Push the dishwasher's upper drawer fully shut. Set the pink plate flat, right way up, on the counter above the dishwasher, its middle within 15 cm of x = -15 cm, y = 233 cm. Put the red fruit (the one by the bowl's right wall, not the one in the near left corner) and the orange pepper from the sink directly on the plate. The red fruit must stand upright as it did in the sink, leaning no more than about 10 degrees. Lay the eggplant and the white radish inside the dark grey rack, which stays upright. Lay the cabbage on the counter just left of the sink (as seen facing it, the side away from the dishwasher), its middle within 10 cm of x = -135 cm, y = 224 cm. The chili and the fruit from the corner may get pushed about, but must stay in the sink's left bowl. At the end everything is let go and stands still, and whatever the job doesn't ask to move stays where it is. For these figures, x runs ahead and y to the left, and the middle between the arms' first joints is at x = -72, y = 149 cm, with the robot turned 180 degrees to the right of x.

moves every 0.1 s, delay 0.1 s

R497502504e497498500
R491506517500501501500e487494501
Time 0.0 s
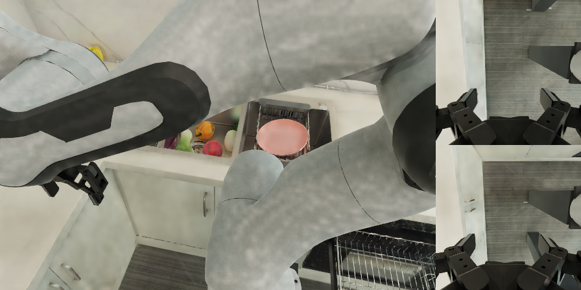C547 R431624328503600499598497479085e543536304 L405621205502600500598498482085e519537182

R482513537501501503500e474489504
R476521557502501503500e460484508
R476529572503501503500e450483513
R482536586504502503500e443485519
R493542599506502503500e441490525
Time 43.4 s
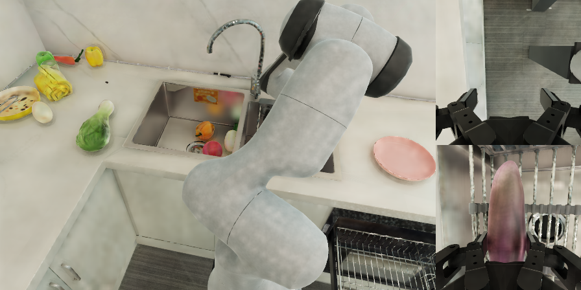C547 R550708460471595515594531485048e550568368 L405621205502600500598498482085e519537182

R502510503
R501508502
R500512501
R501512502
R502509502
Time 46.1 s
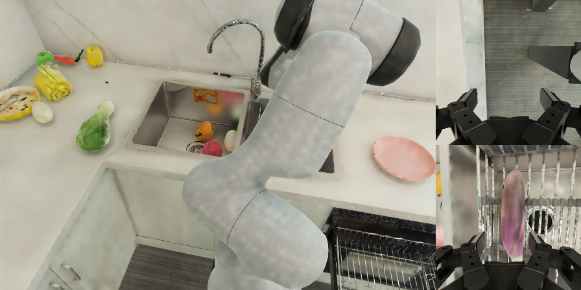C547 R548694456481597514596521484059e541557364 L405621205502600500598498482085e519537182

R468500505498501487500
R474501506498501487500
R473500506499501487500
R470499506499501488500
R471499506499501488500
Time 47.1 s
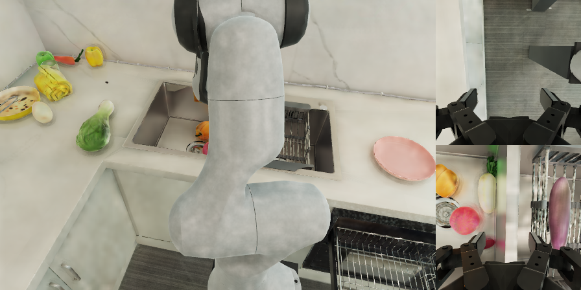C547 R513693464524597508596477483059e502557372 L405621205502600500598498482085e519537182

R472500509498501487500
R471503510499501487500
R472506511499501488500
R478513513499501488500
R480518514499501488500
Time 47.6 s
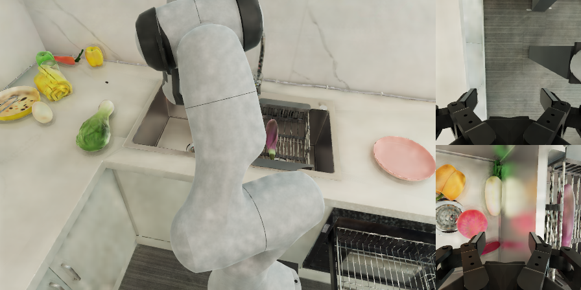C547 R499695469543590505589458484059e488565375 L405621205502600500598498482085e519537182

R489525516499501491500
R495528515499501493500
R506530514500501496500
R508530513
R510530511
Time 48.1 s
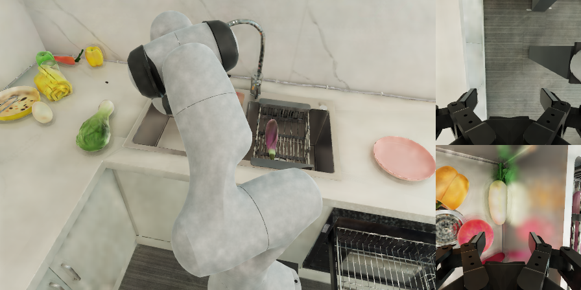C547 R495712476554584503583447484059e480584382 L405621205502600500598498482085e519537182

R511529512
R506517508
R504515506
R504514506
R507519506
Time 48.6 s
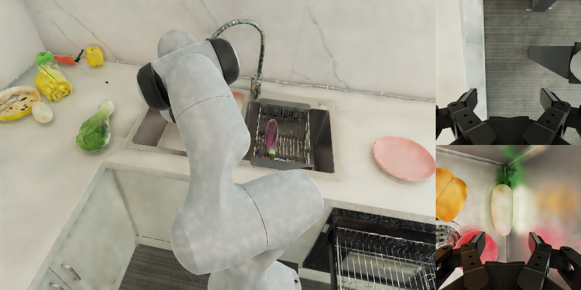C547 R499721479554584504583447483059e481594386 L405621205502600500598498482085e519537182

R505514505
R502508504
R502506503
R504509503
R504509503
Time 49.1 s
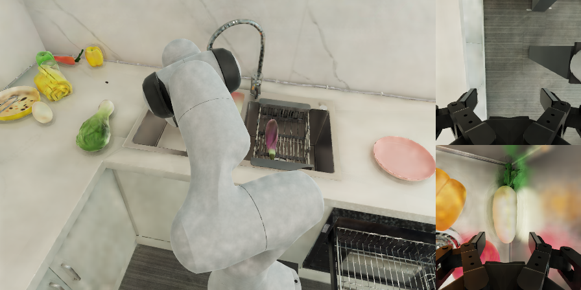C547 R501728481554584504583447483059e483601387 L405621205502600500598498482085e519537182

R502506503
R502506502
R502507502
R502507503
R501503502
